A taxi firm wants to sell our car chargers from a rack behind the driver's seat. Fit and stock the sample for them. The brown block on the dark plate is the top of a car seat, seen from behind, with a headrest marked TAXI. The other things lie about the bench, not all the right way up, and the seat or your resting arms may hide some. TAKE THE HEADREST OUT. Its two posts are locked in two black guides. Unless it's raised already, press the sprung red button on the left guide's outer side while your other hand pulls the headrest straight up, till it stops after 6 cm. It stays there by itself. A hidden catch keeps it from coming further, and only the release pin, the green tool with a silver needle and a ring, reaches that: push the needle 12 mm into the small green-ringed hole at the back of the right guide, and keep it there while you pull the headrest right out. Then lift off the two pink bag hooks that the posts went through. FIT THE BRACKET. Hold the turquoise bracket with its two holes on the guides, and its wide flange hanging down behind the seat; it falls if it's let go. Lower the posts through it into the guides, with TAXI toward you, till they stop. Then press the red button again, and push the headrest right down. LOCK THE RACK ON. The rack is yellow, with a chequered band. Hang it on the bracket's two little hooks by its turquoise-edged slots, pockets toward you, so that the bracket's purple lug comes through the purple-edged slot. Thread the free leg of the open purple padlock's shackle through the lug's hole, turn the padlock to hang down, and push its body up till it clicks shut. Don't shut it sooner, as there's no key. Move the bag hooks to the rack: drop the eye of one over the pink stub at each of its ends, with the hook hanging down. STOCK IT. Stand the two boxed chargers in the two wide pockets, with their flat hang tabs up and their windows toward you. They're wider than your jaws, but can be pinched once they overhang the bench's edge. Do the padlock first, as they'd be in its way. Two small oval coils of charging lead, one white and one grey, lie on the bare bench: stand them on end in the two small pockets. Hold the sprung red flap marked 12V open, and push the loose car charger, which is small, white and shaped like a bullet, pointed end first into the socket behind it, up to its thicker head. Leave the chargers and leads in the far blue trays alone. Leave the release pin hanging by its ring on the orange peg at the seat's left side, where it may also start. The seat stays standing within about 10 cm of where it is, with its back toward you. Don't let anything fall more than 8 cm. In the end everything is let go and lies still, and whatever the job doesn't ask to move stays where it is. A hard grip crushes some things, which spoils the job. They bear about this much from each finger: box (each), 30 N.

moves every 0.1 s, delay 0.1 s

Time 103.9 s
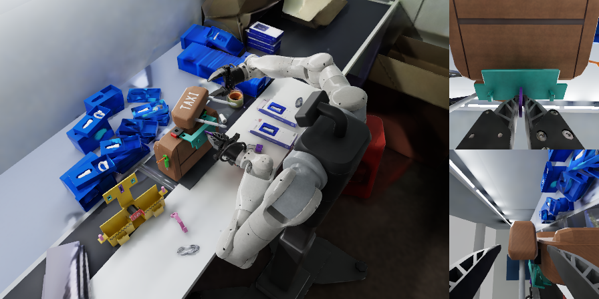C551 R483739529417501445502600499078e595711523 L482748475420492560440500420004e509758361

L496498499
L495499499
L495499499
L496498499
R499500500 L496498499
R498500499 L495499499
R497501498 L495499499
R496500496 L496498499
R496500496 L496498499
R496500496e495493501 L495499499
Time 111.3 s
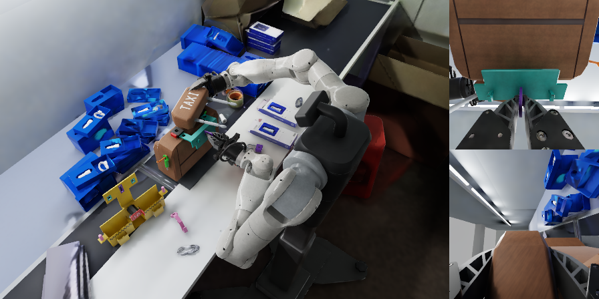C551 R463739515417501445502600499061e579705520 L482748475420492560440500420004e509758361

R500500500500500500460 L496499499
R500500500500500500460 L496498499
L496498499
L496499499
L496499499
L495498499
L496498499
L496499499
L495499499
L496498499
R500496500 L498499497
R500491500 L501499496
R500482501500501502490 L506499493
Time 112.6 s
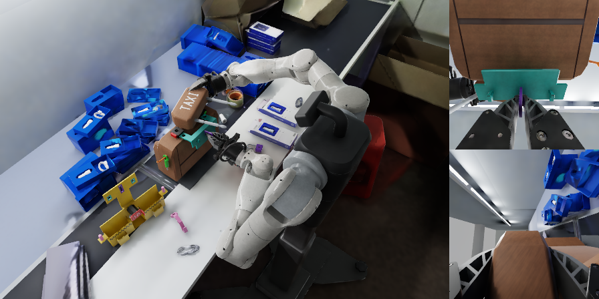C551 R463738515417502445503600499061e580704521 L482748475420492559441500420004e510759360

R500476502501501503490 L511499492
R501471499503501507490 L512500492
R500466498505502512490 L511499492e510504492
R501465496506502514490e514500504 L510499493500501500497e510504492
R501465496507502515490e513502503 L508499494
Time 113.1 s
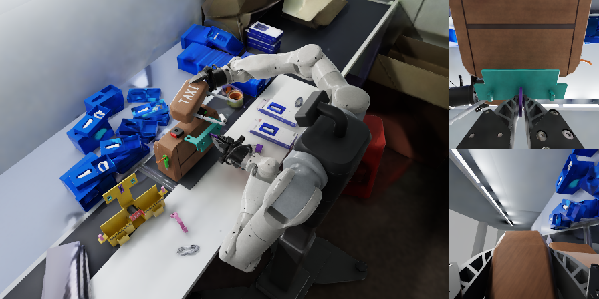C551 R463726514416494447489599508061e584701522 L488748471420493560440500420004e512760358

R502465496507502516490 L503498496
R502467495507502516490 L501499498
R502467495508503516490
R503466495508503516490
R503467494508502516490
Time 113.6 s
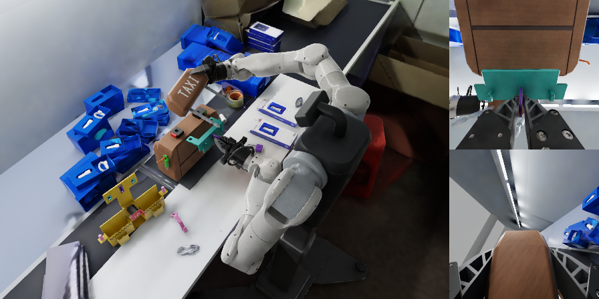C551 R464710511417478449463590523061e588701523 L489748470420492560440500420004e513760357

R503470494508502517490
R503472494508503517490e501506500
R503474493508502516490e500507500
R504477494507502516490
R503479495508503516490
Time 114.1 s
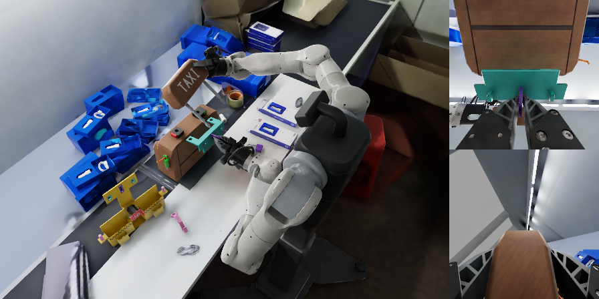C551 R465697508423463448440570538061e588702523 L489748470420492560440500420004e513760357

R503482493508503516490
R503483494508503516490
R503487493508502516490
R504489494508502516490
R503492494508503516490
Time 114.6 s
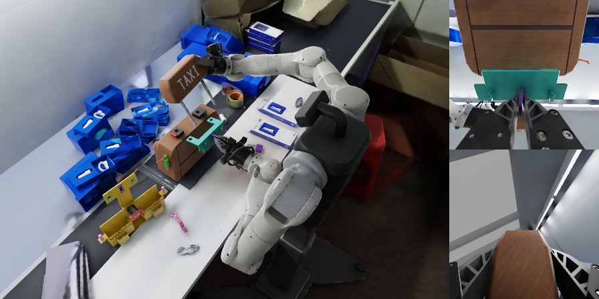C551 R467690504434450444425543550061e584704522 L489748470420492560440500420004e513760357

R503493494508503516490e490512496
R503497493508503515490e489514495
R503498496507503516490
R503501495507503515490
R502502495507503514490
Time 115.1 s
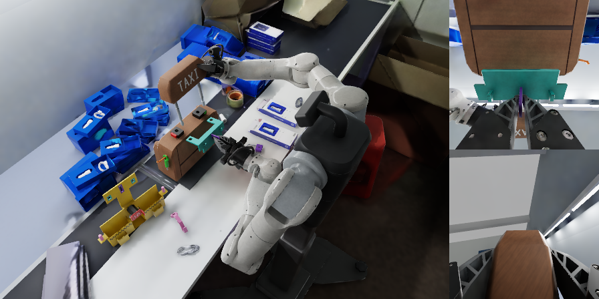C551 R469688500447441439420512559061e578709519 L489748470420492560440500420004e513760357

R502502497505502510490
R500501499503502506490
R500500501502501503490
Re500506499
Re501506499 L500499500
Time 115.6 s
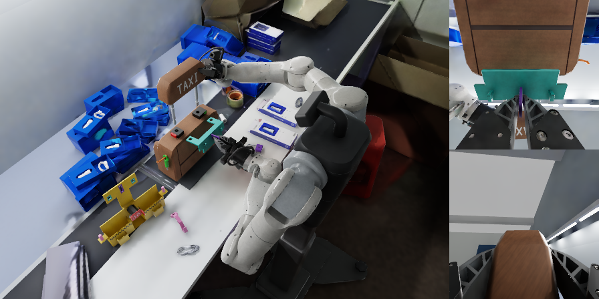C551 R469690498452441436420500560061e574711517 L489748470420492560440500420004e513760357

R500497502 L500497500
L500489499502500502497
L500482499504500504497
L500474499505500506497
L500470498505500506497
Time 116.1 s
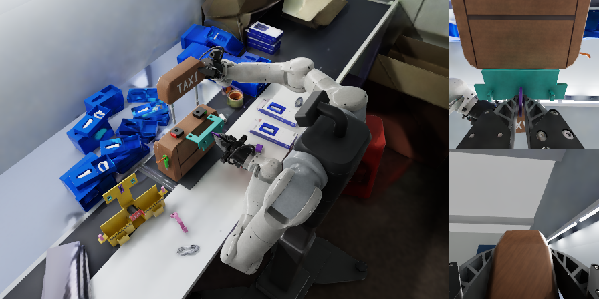C551 R469689499452440437421500561061e574712517 L490741470421485559440500420004e512759357

L500470498505500506497
L500471499505500506497
L500479499503500505497
Re502506499 L500486499502500503497
Re502506499 L500493500
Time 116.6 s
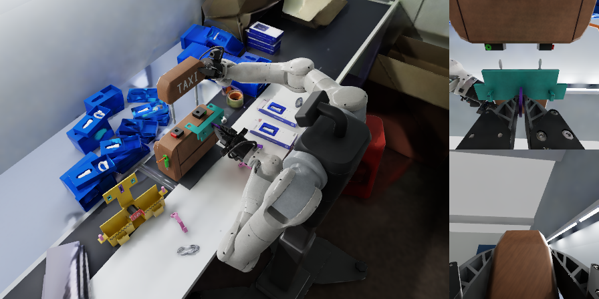C551 R469689499451440436420500561061e574712517 L490730469423475558440500420004e510758358

L499496501
L499498501
hold
hold
hold
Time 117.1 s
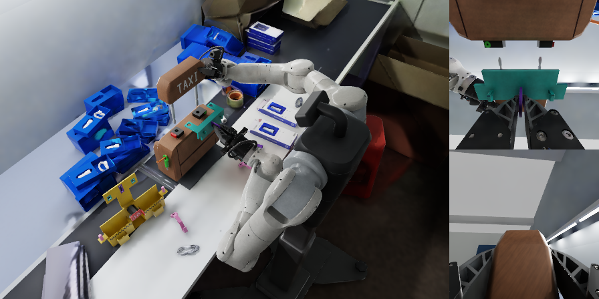C551 R469689499452440437421500561061e574713517 L490729469423475558440500420004e510758358

hold
hold
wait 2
R500502500499499499490
R499503499498498499490
R499503500498498499490
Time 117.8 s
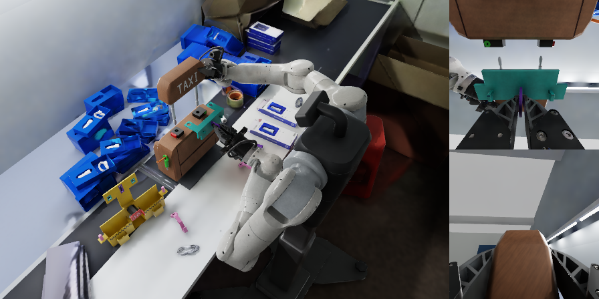C551 R469690498452439436419501559061e574714517 L490729469423474558440500420004e510758358

R499502501498498499490
R499501502
hold
hold
hold
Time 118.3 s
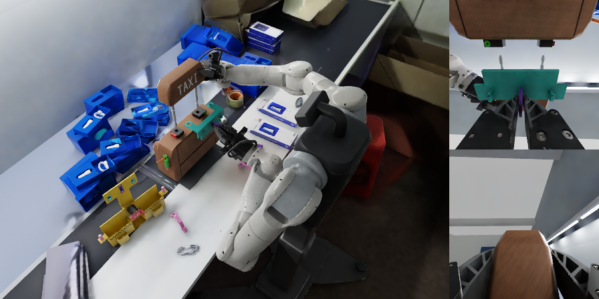C551 R469690499453439437418503558061e573715516 L490729469423474558440500420004e510758358

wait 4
L500505500
L500510500
L500522502501500502497
L499532503
L496536505500500502497
L494532506e497499506
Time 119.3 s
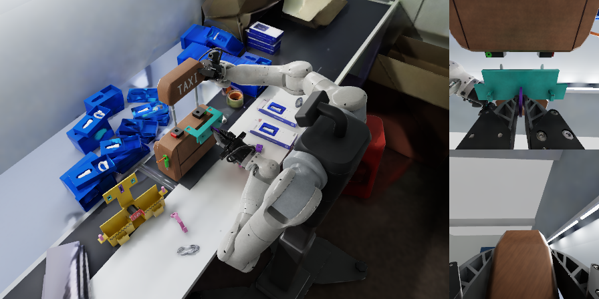C551 R469690499453439437418503558061e573715516 L488739470423471557440501420004e510758359

L488523511e492497510
L481512515500500501497
L480505515
L480503514
L486500510
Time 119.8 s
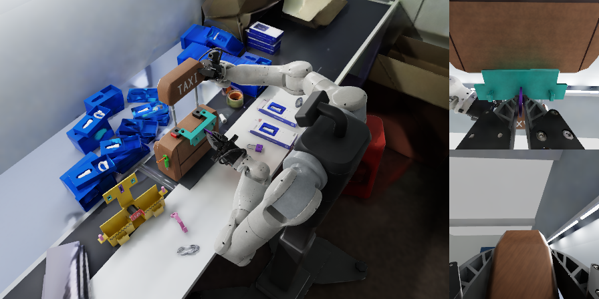C551 R469690499453439437418503558061e573715516 L480746477424470558440501420004e507758363

L490500506
L495501503
Le495497503
Le496497502
hold
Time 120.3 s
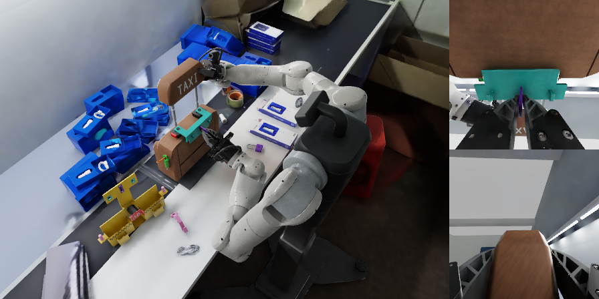C551 R469690499453439437418503558060e573715516 L477746479424470557440501420004e506757366

L501502499
L501502499
L501501499
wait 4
L498502501
L495504502
R500501500 L494506503
R500502500 L494506504
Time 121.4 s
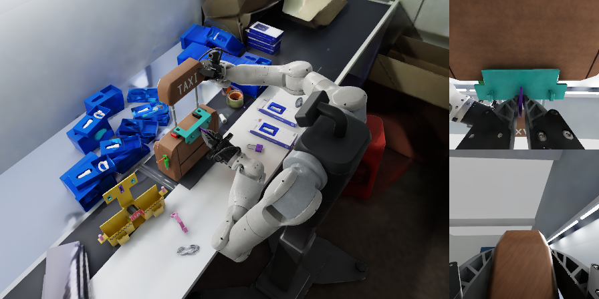C551 R469690499453439437418503558060e573715516 L476748479424470557440500420004e505757366

R500505500 L496503503
R500507500 L498500502
R500507500 Le495497504
R500507500 Le494496504
R500505500e501508498
